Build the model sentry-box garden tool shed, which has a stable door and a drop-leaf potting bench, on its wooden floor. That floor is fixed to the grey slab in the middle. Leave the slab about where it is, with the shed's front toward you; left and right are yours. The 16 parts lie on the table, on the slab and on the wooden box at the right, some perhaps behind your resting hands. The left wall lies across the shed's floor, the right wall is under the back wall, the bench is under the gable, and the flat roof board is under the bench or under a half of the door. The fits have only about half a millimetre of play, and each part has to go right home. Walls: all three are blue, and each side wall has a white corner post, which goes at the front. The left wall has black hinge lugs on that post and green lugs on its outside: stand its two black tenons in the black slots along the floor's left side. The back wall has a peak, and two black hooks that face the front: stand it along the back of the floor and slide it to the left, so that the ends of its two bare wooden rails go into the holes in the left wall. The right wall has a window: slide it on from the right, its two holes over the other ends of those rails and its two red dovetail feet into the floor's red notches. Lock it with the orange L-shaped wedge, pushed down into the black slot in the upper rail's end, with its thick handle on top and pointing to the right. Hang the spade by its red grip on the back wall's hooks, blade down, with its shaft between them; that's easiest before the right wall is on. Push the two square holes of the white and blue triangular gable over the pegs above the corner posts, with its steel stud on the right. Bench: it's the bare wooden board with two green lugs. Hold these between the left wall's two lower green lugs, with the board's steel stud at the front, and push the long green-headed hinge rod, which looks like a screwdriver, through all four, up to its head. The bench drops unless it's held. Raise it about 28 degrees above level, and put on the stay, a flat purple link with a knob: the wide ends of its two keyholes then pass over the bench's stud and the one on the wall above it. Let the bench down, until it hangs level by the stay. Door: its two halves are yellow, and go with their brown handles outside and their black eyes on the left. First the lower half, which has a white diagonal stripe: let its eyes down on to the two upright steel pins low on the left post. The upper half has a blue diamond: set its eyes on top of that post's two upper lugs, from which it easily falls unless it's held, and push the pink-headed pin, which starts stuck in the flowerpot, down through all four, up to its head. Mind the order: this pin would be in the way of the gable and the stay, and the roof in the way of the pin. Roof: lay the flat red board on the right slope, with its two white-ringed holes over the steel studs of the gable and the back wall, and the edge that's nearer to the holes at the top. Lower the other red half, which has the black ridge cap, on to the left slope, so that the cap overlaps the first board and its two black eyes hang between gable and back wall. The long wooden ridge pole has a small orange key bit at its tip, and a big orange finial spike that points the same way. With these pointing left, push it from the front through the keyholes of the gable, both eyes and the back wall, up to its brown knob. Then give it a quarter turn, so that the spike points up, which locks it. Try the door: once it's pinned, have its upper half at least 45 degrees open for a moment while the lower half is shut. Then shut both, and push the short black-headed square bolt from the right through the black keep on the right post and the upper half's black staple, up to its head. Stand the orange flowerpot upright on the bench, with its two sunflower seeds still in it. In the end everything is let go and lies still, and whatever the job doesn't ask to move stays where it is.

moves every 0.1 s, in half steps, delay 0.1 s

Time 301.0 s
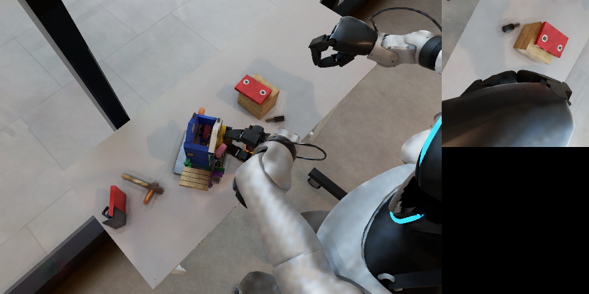C565 R558634365453588501413454519000e605592325 L507652321405499532499600498039e516600281

L503502500500500500506
L503502500500500500505
R484492504500498500517 L509502497500500500505
R467484507500496500517 L516500493500500500505
R426470513500494500540 L530498482500500500505
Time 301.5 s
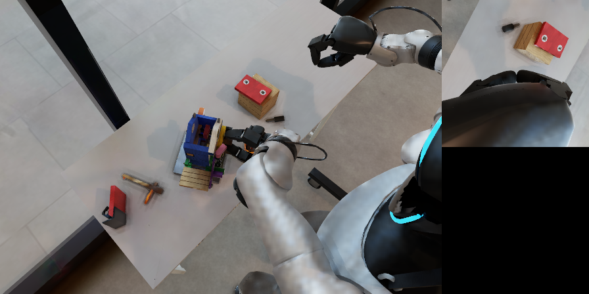C565 R557633365454589501413454518002e604593326 L508652321405499532499600498040e516600281

R395462518499492499540 L543498472501498499505
R370466515492496500540 L535488444501494499500
R365474513486502500540 L521480418500490497500
R367496498472508500540 L502474387499486496500
R369512485462510498540 L488468370499482496500
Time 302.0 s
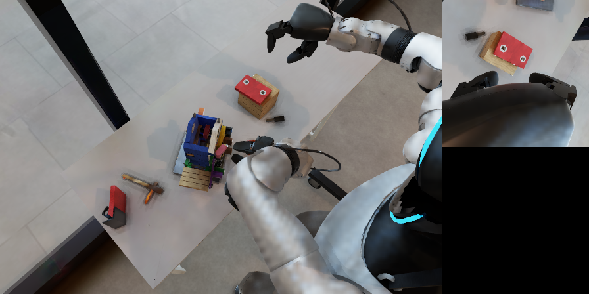C565 R531628366454589493412456517046e593598331 L512650310404498527498600498041e511598278

R382538464453510495540 L471466361499480496500
R393554450449508493535 L464466362499480496500
R411568433446504491525 L450470370499480496500
R418572421445500489517 L441472376497480497500
R432574415448496489511 L426476386500482497500
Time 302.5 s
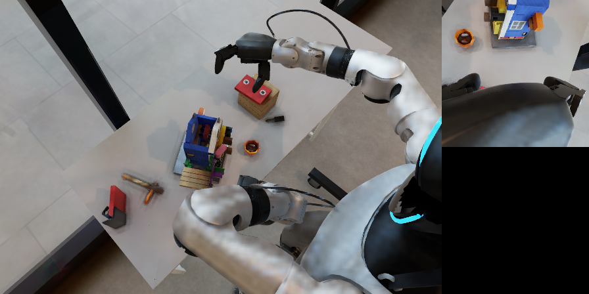C565 R506640355459582460410472534086e573608332 L500642281400499506499600497041e494593263

R442578408449492488508 L417478391499482499500
R457568421459492489506 L405484405499484499500
R466558433470492492505 L398488415499484499500
R477540453485494495505 L388494427497484497500
R488530470 L378496434496484499500
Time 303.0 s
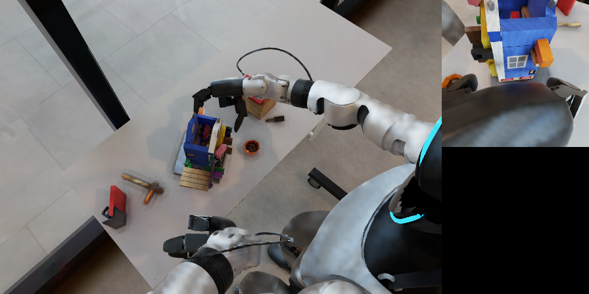C565 R494656337468567433407491536092e558617324 L478637259401500486500600499041e486583235

R491516476 L374500444494484500500
R490510479 L373502455496484501500
R490504481503494500500 L397502471497488503500
R492502486503494500500 L421498482499492504500e497514500
R493502487504494499500 L461500494e496512499
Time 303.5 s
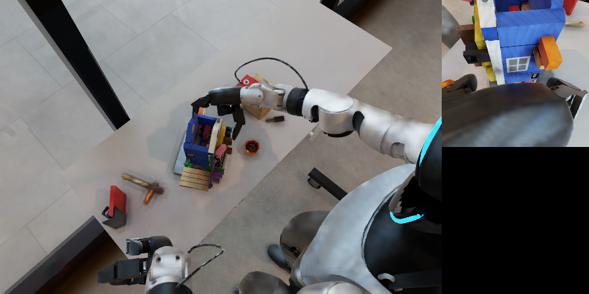C565 R494660335467565432408493538092e556620321 L454637249404501473501600498041e489581224

R495500489504494499500 L482494504
R495500489503492500500 L494494506
R495500489503492500500 L497498503
R497500494
R497494497
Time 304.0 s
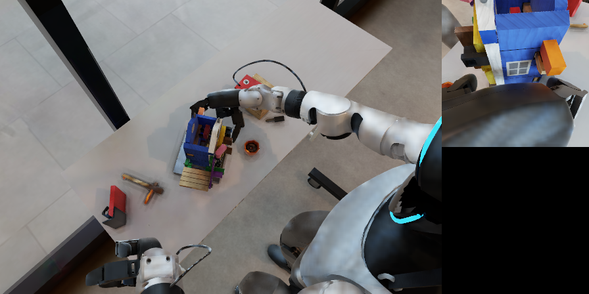C565 R493660333468566431407493536093e555620320 L450637248404500472501600497041e489582224

R494496497
R496498499
hold
hold
hold
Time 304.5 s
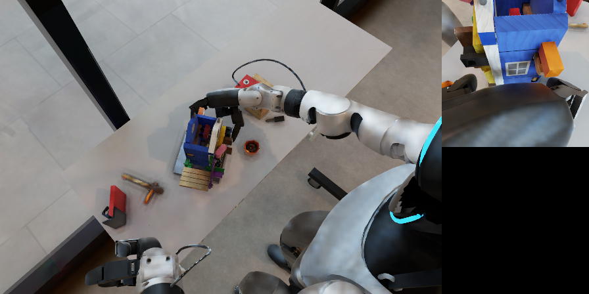C565 R493660333469566432407492535093e554620320 L449637248404500472501600497041e489582224

hold
R499502496
R497506491
R495510486
R496514487
R497518486
R499516490
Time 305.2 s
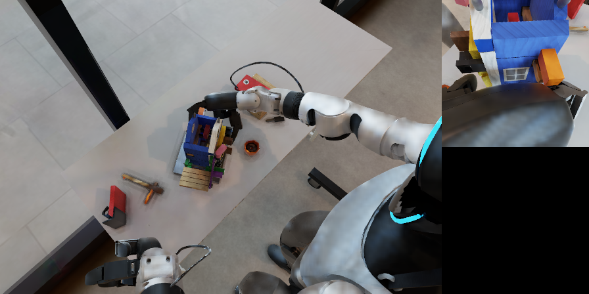C565 R491661331469566432407491535093e554620320 L449637248404500472501600497041e489582224

R500516492
R500518486
R500516486497500497485
R503512486497498497485
R503510486497496497489
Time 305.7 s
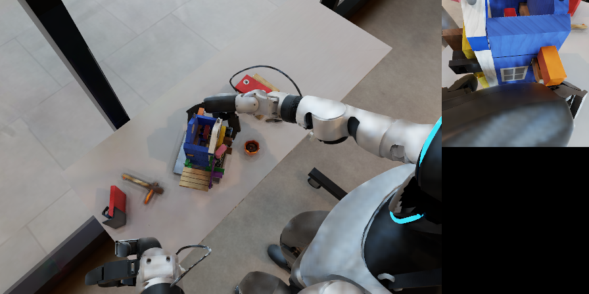C565 R491662331467567433407491536089e553621318 L449637248404500472501600497041e489582224

R503508492499498499495
R503508494
R500504494
R501504496
hold
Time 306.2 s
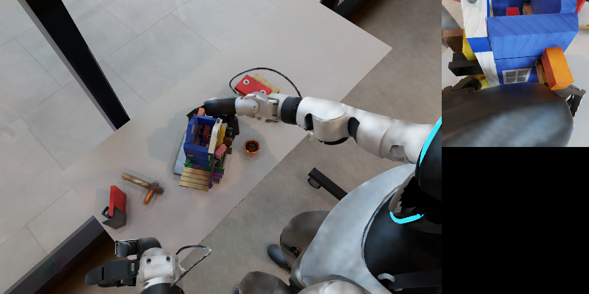C565 R491663330468566432407492535082e553621318 L449637248404500472501600497041e489582224

R501502499500500500472
R500502500500500500472
R500500500500500500479
R501500501501500499479
R500500497500500500480
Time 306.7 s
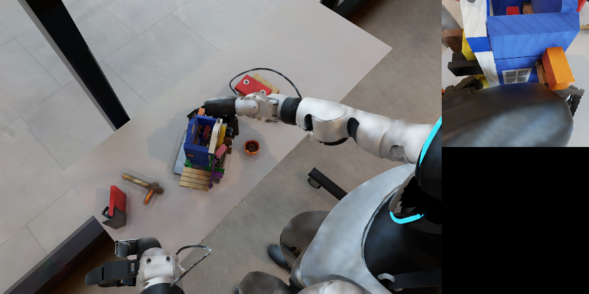C565 R491663329468566432407492535077e553621318 L449637248404500472501600497041e489582224

hold
hold
hold
hold
R506502500499504499490
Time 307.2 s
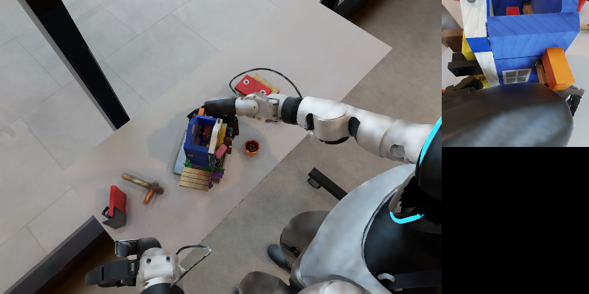C565 R491663329468566432407492535077e554621319 L449637248404500472501600497041e489582224

R511502497499508499490
R516504493500510497490
R518504496500512497490
R519506493499510496490
R519506493497510497490
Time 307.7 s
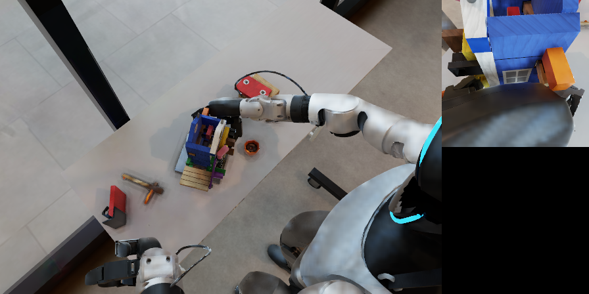C565 R493663329464567435409491542077e560621323 L449637248404500472501600497041e489582224

R521508496499510496490
R519508493499510496490
R514508495499506496490
R511508497499504496490
R509508497
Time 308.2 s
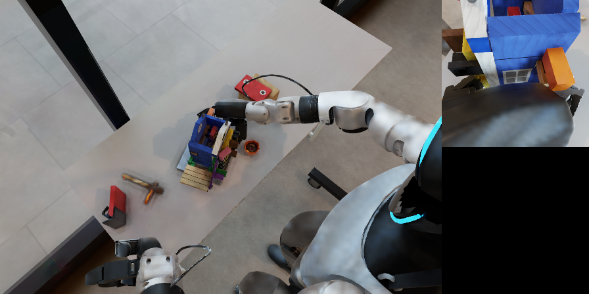C565 R496663329459567438413491548077e565622325 L449637248404500472501600497041e489582224

R503502500499500499490
R497498500499500501490
hold
hold
hold
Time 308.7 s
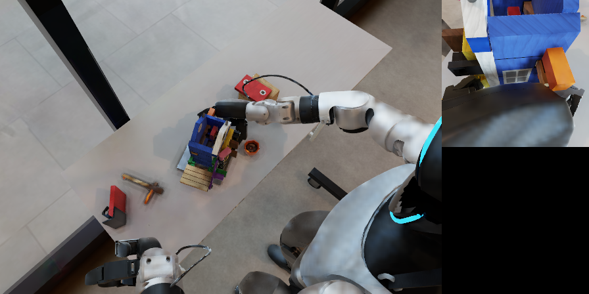C565 R496663329459567438413491548077e565622325 L449637248404500472501600497041e489582224

hold
R499500499497500500525
R499498499500500500525
R499498499500500500518
R499496501501500501512
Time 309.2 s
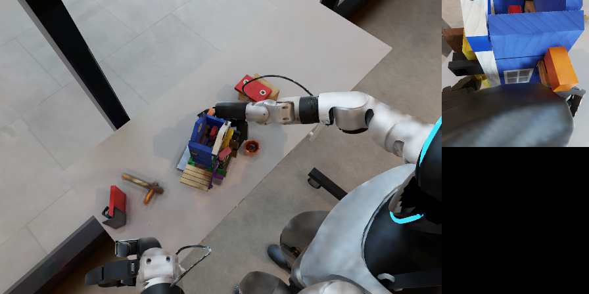C565 R496664329460567437412493548085e565622325 L449637248404500472501600497041e489582224

R497496503500500503509
R499496501500500503507
R499496501501500501505
R499496501500500500505
hold
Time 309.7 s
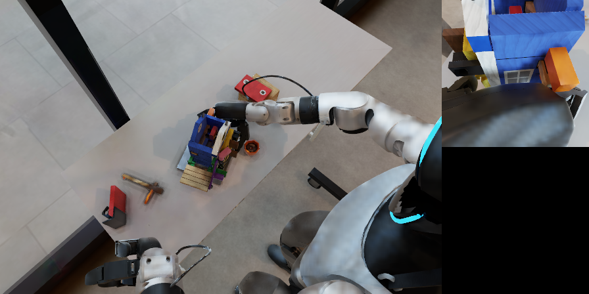C565 R496663328460566437412492547092e565622325 L449637248404500472501600497041e489582224

hold
R501492507
R504488513
R512474524
R518466533
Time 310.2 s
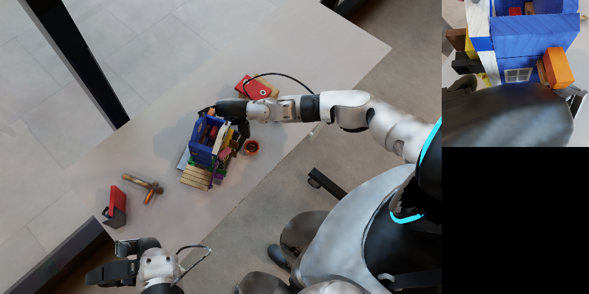C565 R497662330460567437412492547092e567621326 L449637248404500472501600497041e489582224

R529452536499510501500
R531446529494516503500
R546428525491534506495
R555420514486546505495
R579416510486566500467
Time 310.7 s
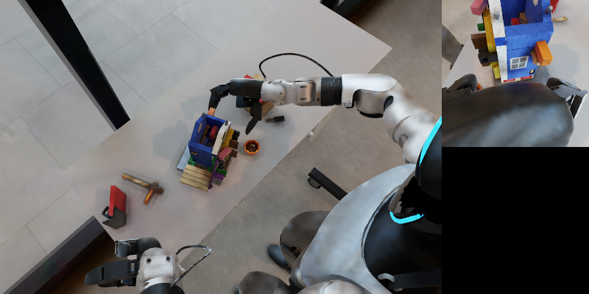C565 R505650339450565443420491559093e577615330 L449637248404500472501600497041e489582224

R593420513487582496469
R611462517492586483460
R621498525496584473463
R616552527502570465474
R608584532506558461486
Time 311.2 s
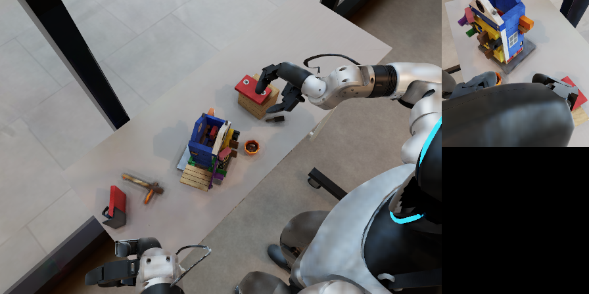C565 R527641345432570479469498595043e593609330 L449637248404500472501600497041e489582224

R589608528509540463500
R580620528511530465500e507554479
R559598524512518472500e503548480
R544572519510510479500
R531538515507504487500
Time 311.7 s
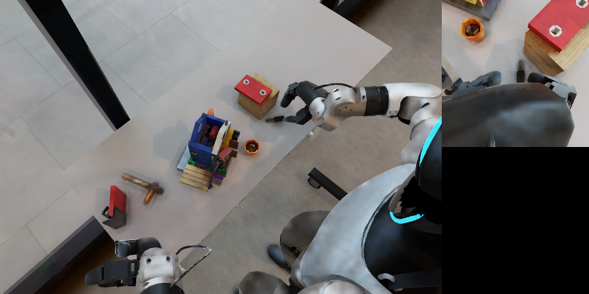C565 R542662350446584499493497600034e596617326 L449637248404500472501600497041e489582224

R521522505503502492500
R514512500500500494500
R513510499500500494500
R513510499
R513508499
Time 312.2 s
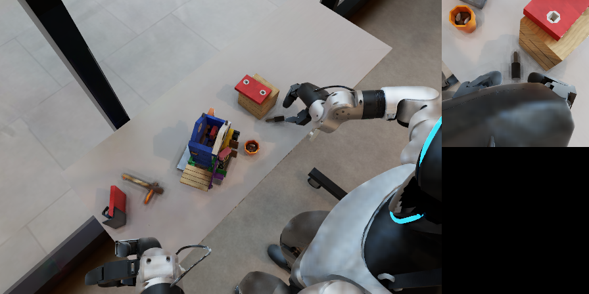C565 R544665351448585501494495600034e596618326 L449637248404500472501600497041e489582224

R510506499
R506504500
R504504501
R503502500
hold
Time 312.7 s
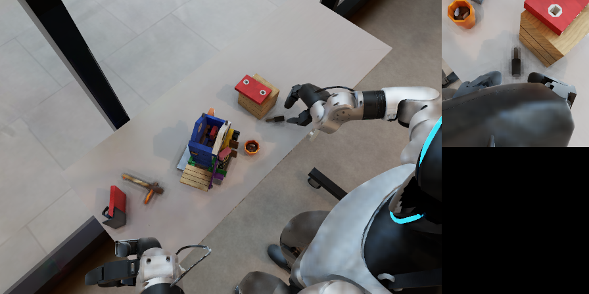C565 R545666351450586501494495600034e596619325 L449637248404500472501600497041e489582224

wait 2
R494508500
R487518498
R480530500
R477530505
R483524505
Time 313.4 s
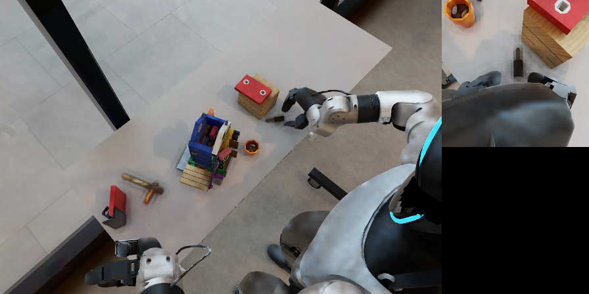C565 R543669350450587500494496600034e594621325 L449637248404500472501600497041e489582224

R489516505
R489512503
R489506503501498501485
R490502501500498503485
R494498503501498501489
